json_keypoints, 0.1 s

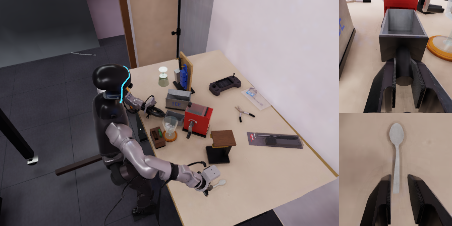R 319 -385 42, 58 -5 -81, 10 -98 14, 21. L 261 87 33, 72 -66 -20, -67 -74 2, 17. Camera 29 -636 965, 23 60 -77, 93 -36 0
{"right": {"points": [249.3, -378.4, 140.1, 316.6, -364.8, 39.6, 320.8, -405.0, 45.3]}, "left": {"points": [174.4, 165.8, 57.8, 248.8, 72.9, 33.7, 273.5, 100.2, 32.9]}}

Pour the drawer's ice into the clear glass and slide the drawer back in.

{"right": {"points": [249.3, -378.5, 140.2, 316.5, -365.4, 39.7, 320.6, -404.5, 45.2]}, "left": {"points": [178.8, 162.0, 55.4, 258.9, 75.5, 31.1, 272.3, 90.3, 30.8]}}
